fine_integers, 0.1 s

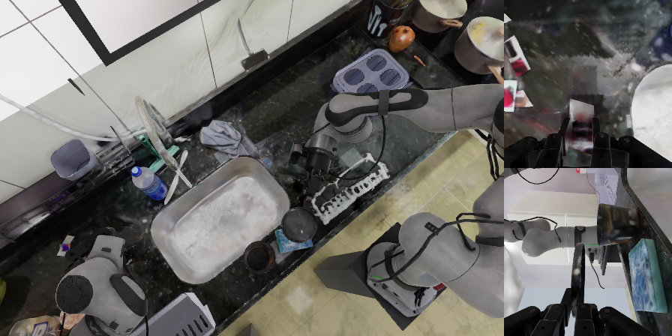R 299 -196 124, -56 82 -3, 2 -3 -100, 10. L 515 332 78, 27 -2 -96, -5 -100 1, 27. Camera 254 44 1027, 25 -19 -95, -61 -80 0
29932,-19612,12450,-15504,-4797,4650,959,51508,33178,7791,30990,-758,4290,2711

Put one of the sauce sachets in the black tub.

29934,-19623,12456,-15485,-4782,4642,10,47869,29895,9555,31097,-362,3759,40
